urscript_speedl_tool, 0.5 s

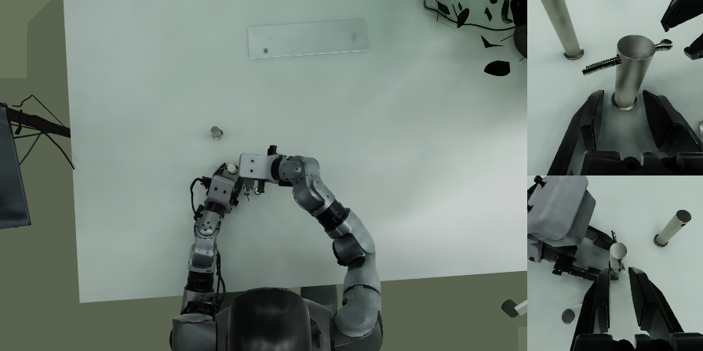R -43 1042 72, -71 70 7, 10 0 99, 17. L -74 1105 71, 31 46 83, 94 -1 -35, 40. Camera 1113, 0 100 5, 100 0 0

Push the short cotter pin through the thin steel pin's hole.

speedl(in_tool([-0.018, -0.007, -0.055, -0.13, 0.00, 0.13]), a=5) # right
rq_move(201) # right
speedl(in_tool([0.001, -0.001, 0.000, 0.01, 0.00, 0.00]), a=5) # left
rq_move(118) # left
